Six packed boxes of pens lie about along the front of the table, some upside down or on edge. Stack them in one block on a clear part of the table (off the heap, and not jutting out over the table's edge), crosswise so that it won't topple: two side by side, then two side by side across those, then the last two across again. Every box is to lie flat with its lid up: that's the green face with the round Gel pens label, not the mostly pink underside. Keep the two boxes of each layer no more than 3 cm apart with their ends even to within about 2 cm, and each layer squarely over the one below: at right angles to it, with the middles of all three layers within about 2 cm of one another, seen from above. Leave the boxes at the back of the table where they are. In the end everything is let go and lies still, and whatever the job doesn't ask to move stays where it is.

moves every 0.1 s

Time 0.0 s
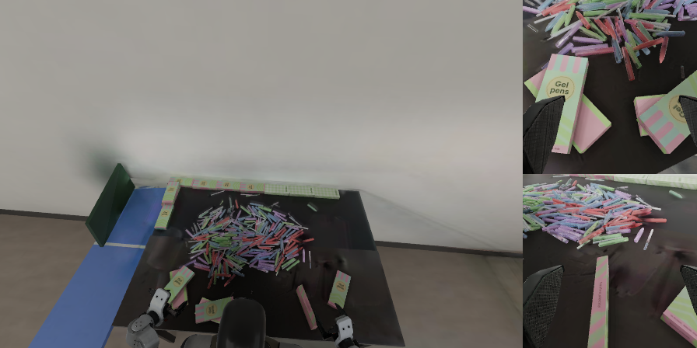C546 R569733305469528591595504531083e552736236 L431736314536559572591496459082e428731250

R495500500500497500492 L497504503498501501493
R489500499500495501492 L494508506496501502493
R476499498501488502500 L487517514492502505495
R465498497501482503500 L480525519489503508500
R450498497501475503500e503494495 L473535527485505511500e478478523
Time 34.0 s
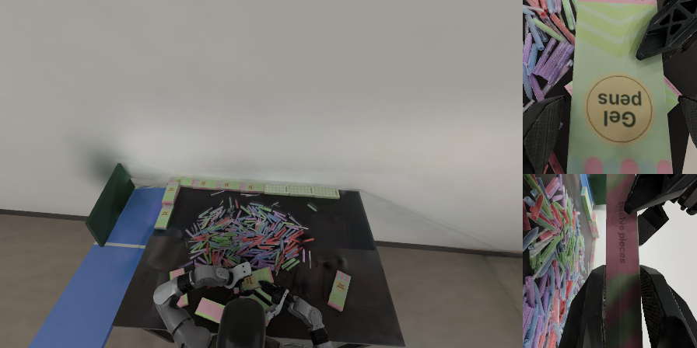C546 R507736326414505551499400508021e565737263 L501734326568572515528493404081e431705305

L500506502502500500467
L500504501501500500467
L500502501501500500478
L501501498500500500485
L501501499500500500485
L501502499500500500485
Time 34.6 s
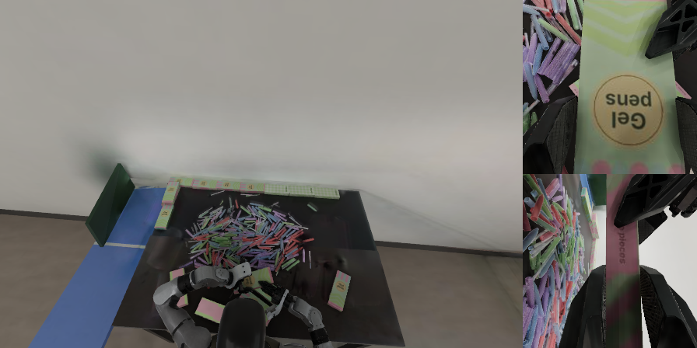C546 R506736326414505551499400508021e565737263 L501735328567572517529495405064e431705305

R500500501500500500532 L501501498e502507501
R500499501500500499532 L501501498
R500500500500500499524
R500502499499500499506 L499499502
R502502495
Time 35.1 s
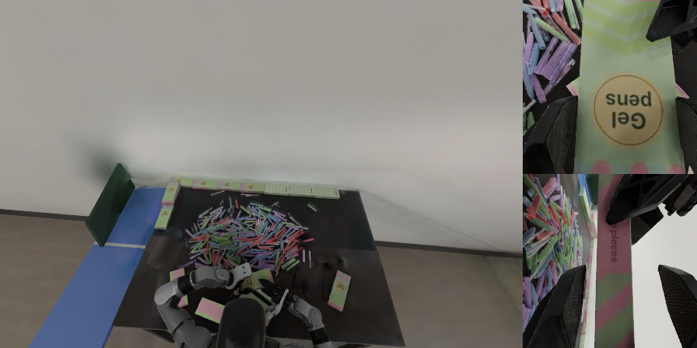C546 R506736326414504551500400508051e565737263 L501736327568572516529495404063e431707305

R503502491
R511499485498502500500 L502504501501498498490
R518497481498504501500 L503509501502497497490
R532494481494509503531 L507516503504491495490
R542491484491513505531 L509521506506487493490
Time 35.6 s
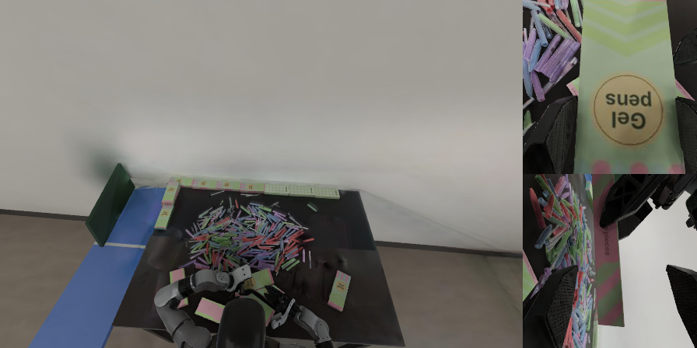C546 R514737318418508557502401516070e567732252 L502740327569569522535495407063e431712304

R555491494487518508519 L511528506505481493490
R562491502485522511500 L510533508505476494490
R567496511484525513500 L506530506503472498490
R569501514483526514500 L500528504501470502490
R568506517483526516500 L497524498498473505490e520534493
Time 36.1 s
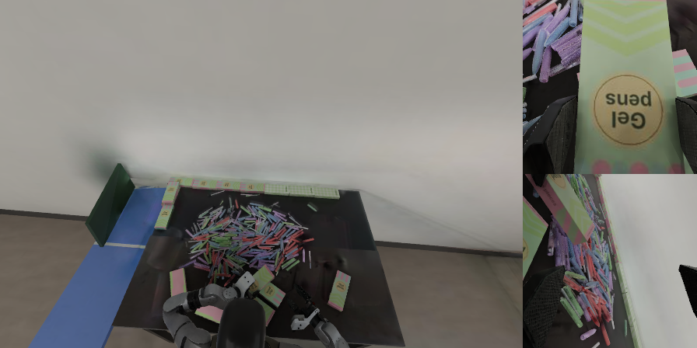C546 R540736319439511579527410534081e569722241 L504754330556565551568498427063e434727300

R567511518482527516500 L495525492495477506490e521531492
R564514518481527517500e502496500 L494520491496483506490
R562517517480527517500e502497502 L493518493497487506490
R559519517481527518500 L497515493497493504490
R557520516481526517500 L499513494498498502490
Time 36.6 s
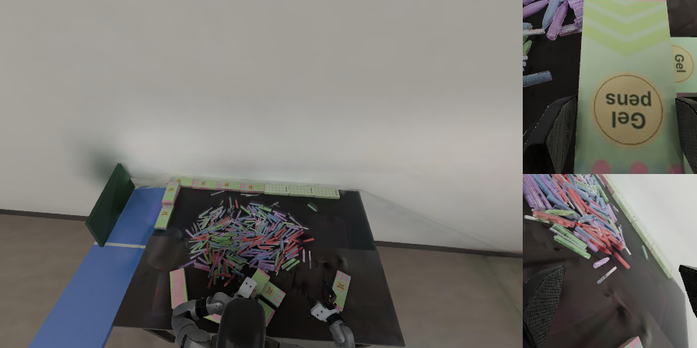C546 R566742326469521593564432537081e571719241 L502761328539571558583500444063e440736297

R552521515480525517500 L500508496
R550522513479526517500 L501504497
R545522511479526517500 L502502497
R542523509479526517500 L502502496
R539522508480527516500 L502502496
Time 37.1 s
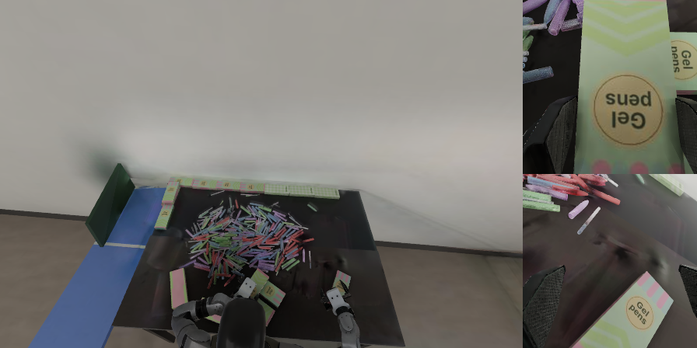C546 R584750331495542590590462523081e574717247 L502762328538572558583501445063e440736296

R538522507480527516500 L502501496
R533521503479527515500 L502501497
R531521500479527515500 L502500498
R525520496478528514500 L502500498
R521519495479528514500
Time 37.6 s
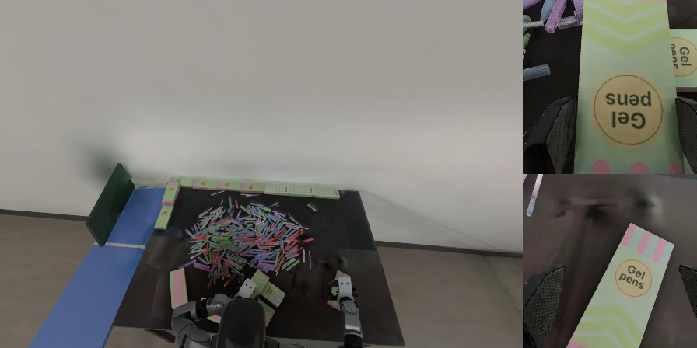C546 R596757334514566574599489492081e577716258 L502763327538572558583501444063e440736296

R517518491478528513500e500505528
R515517489479528513500e497507531
R513516488481525511500
R512513488483522509500
R510511489487516506500
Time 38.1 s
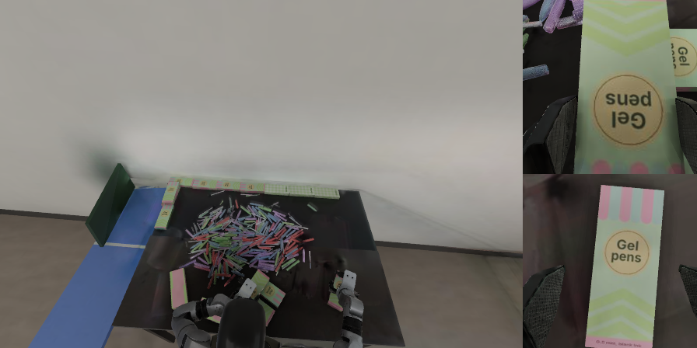C546 R599763333521584550591501459081e576718270 L502763327539572558583501444063e440736296

R508508491490511504500
R507504493494506501500
R505501496497503500500
R505499498
R504498500
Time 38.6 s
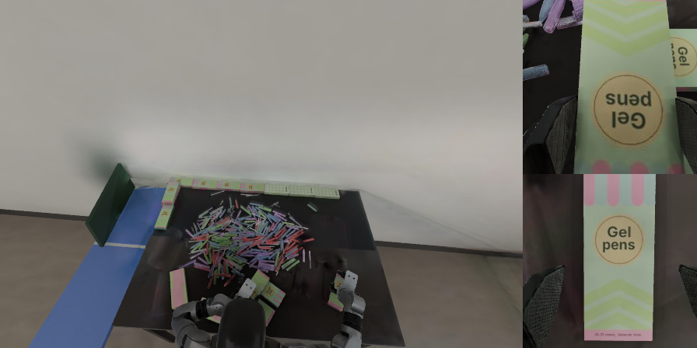C546 R600765331521588542588501453081e576718273 L502763327539572558583501444063e440736296

R504498500
R505497500
R504497500
R504497500
R503497501
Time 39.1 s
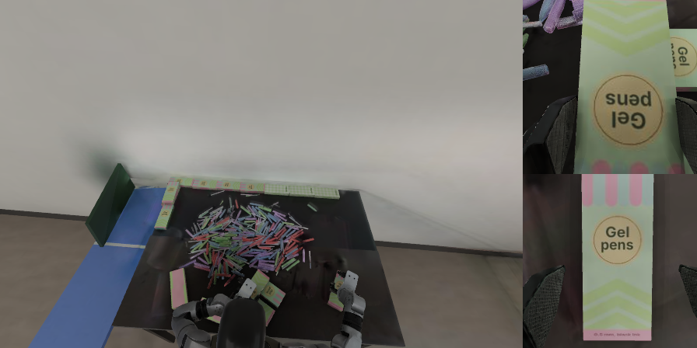C546 R600765331521588542588501452081e576718273 L502763327539572558583501444063e440736296

R502498501
R502499500
hold
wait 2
R500503500 L500502501499500499490
R500506500 L499505502498500499490
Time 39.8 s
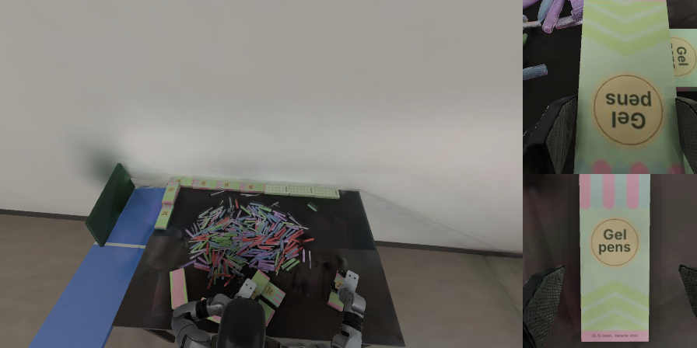C546 R601764331523588542588500452081e576718273 L503763327540572557582500443063e440736296

R500514501 L499510503497500498490
R498521501 L497515505496500499490
R498526500 L497513505
R499525501 L497510504
R499520501 L497506502500499501514
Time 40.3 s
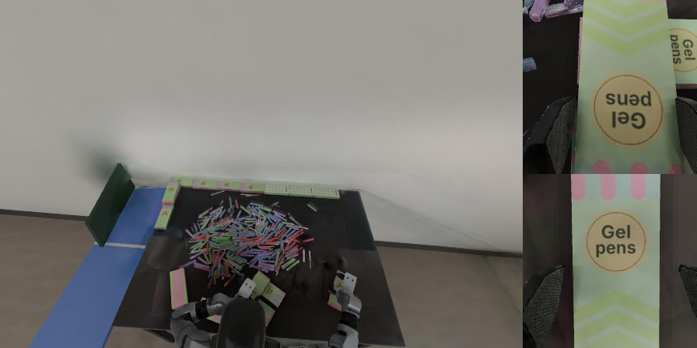C546 R601772331523588542587501452081e575721274 L503767327541573554582496443064e439737295

R499515500 L497504502500499501513
R498508501500499500467 L498502501500499501510
R498505501500499500467 L498502500
R497503500500499500479 L498498500
R498503500500499500486 L498493500
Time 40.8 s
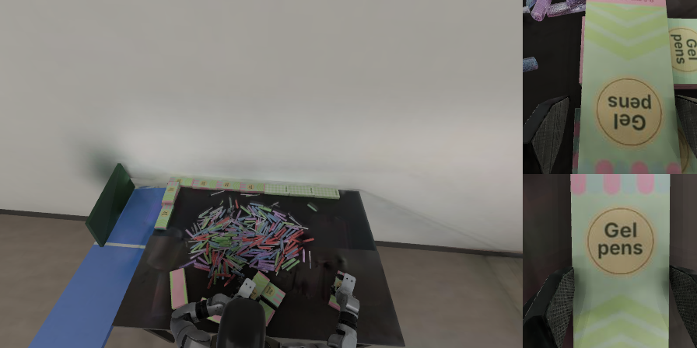C546 R601774332523588542588500452063e574721274 L502767328541573555582496443075e439736294

R497503500500499501486 L495482501500499499500
R497503500500499501486 L491473503500499497500
R498503499 L478467506501496493508
R498503499 L468464509501495489507
R498499499 L453467512502490484505
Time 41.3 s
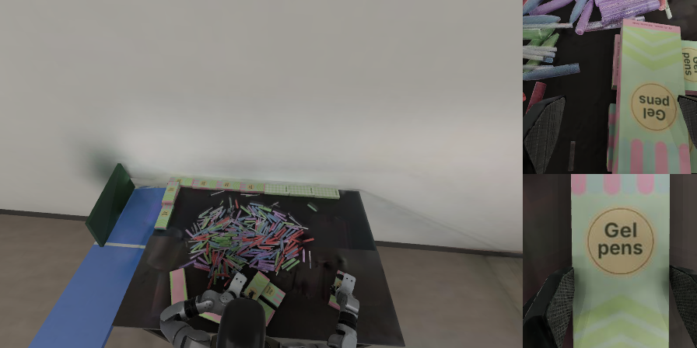C546 R601774332523587543588500452063e574721274 L492757330542570557586491449081e431729291

R498494499 L446470514503487481500e460472449
R496484499499498500490 L438476515503482482500e468471442
R495475499499497499490 L434476518505480484500
R491469501498491496490 L429484514504476490500
R485467503498486494490 L426490511502473495500
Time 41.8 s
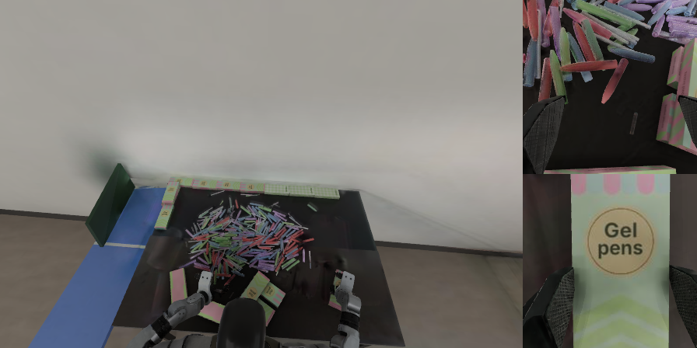C546 R599768331522589541591496459063e576719273 L464755332537566565593470478081e418717268

R477473502496479491490 L427498503500471502500
R470478503495474489490 L426505497498470507500e505499468
R467484501493471488490 L427512489497471512500e507505471
R466487500492469487490 L427517483495473517500
R467487500492469488490 L434517481494479520500
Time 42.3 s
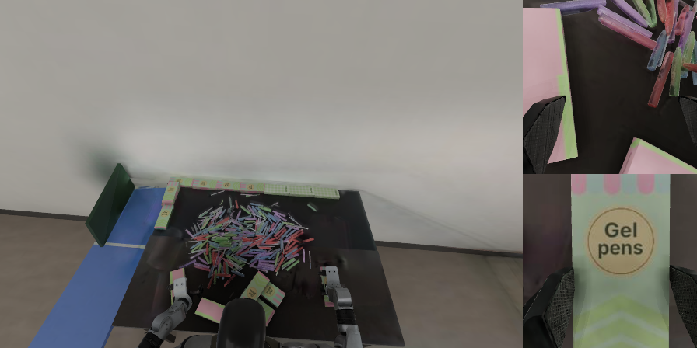C546 R585760332518590540598481499063e577713274 L435760328500572570597482519081e419716255

R468488499491469490490 L443514482495482519500
R468489499490468493490 L457509487497487515500
R469490497489468495490 L468507490497491512500
R470492496488469496490 L482504494498496507500
R470493496487469498490 L489503495498497504500
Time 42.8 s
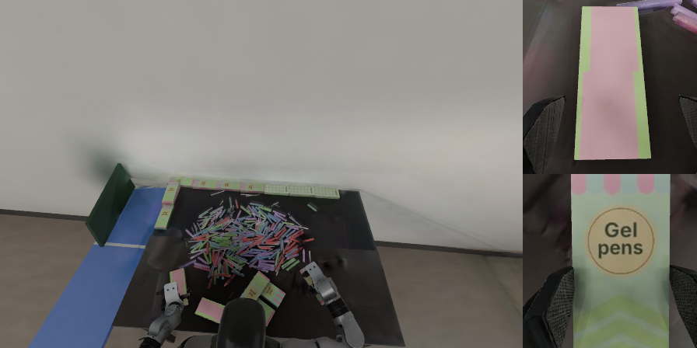C546 R568755333504594533585480549063e577704279 L422763325479572567595498532081e420716252

R472494496487469499490 L494501497
R474495495488469500490 L495501497
R474495495489468503490 L496501497
R473494496490468505490 L496501498
R473493497491468506490 L497501499
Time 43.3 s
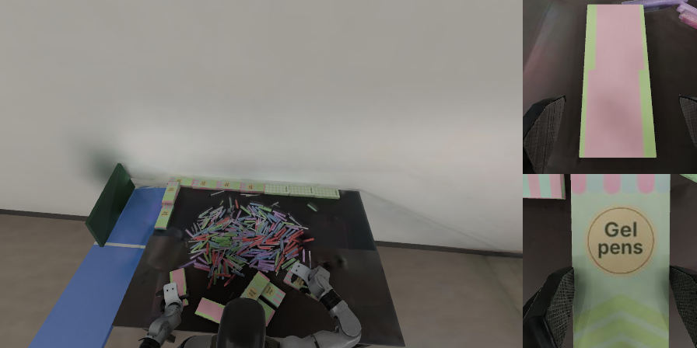C546 R554753331486598513551496586063e575699285 L421764324477572566594500533081e420716251

R472493498491468507490 L497500499
R472494498492468508490
R473494498494468509490
R474495497496468509490
R473495496497468510490
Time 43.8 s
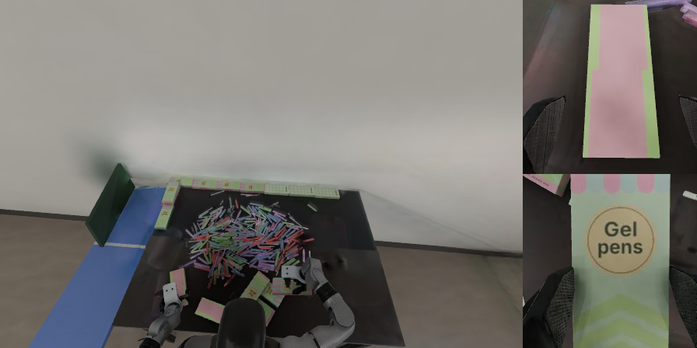C546 R542752327471595489504512599063e572701291 L420764324476572565594500534081e420716251

R473496496498467511490
R473497495499468512490
R474499493500467511490
R475502491500467510490
R476505489502467510490e488503513
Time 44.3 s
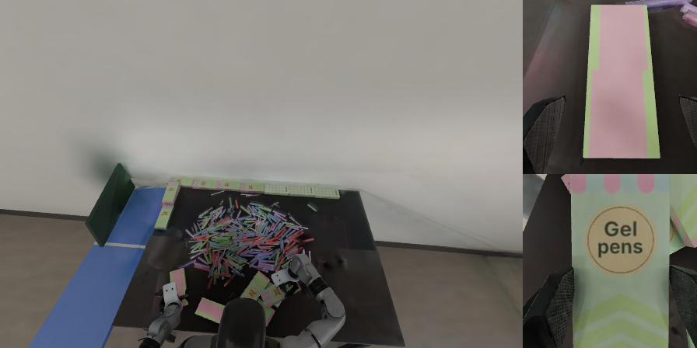C546 R530754323467589470454512588063e567706297 L420764324476572565594500534081e420716251

R476508487503467509490e487502513
R478511486502470509490
R476514486502472509490
R483515492503479507490
R488515495503484505490
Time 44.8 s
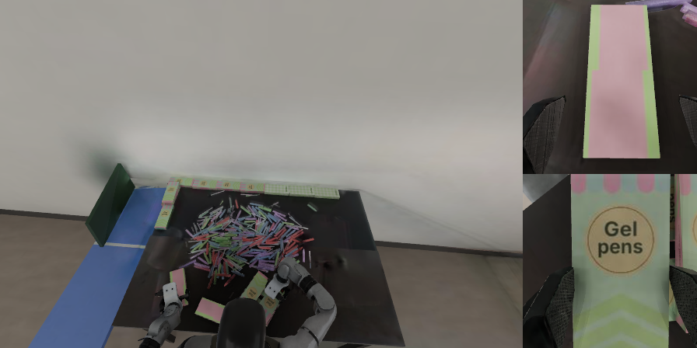C546 R522760316473587458421505561063e562710301 L420764324476572565594500534081e420716251

R493512499502491504490e491499507
R496509502502496502490e494494506
R498504502
R496499502
R495496503
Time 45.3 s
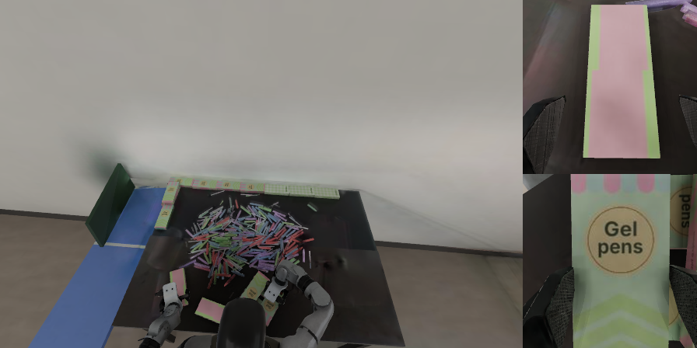C546 R522765315476587458417504556063e560710303 L420764324476572565594500534081e420716251

R495495504
R494495504
R494494504
R496495503
R497497502
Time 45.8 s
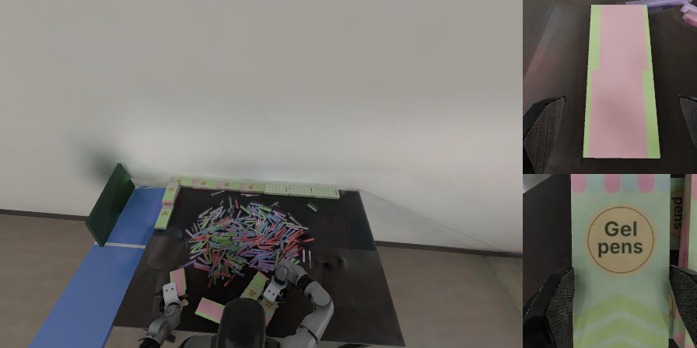C546 R521764316474587458418503557063e560710303 L420764324476572565594500534081e420716251

R498498502
R499499502
hold
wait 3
R500502499 L500503501
R500505499 L500506501
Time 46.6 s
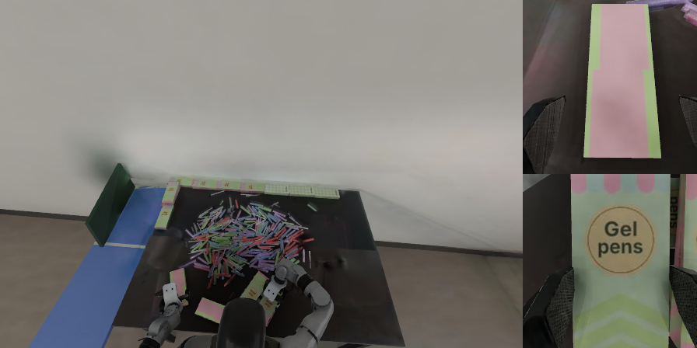C546 R521764317473587459418502557063e560710303 L420764324476572565594501534081e420716252

R500510498 L500515501
R501515497 L500520502
R503515497 L500525501
R503513497e497499502 L501526500
R504508498499499499514e498496503 L501521500
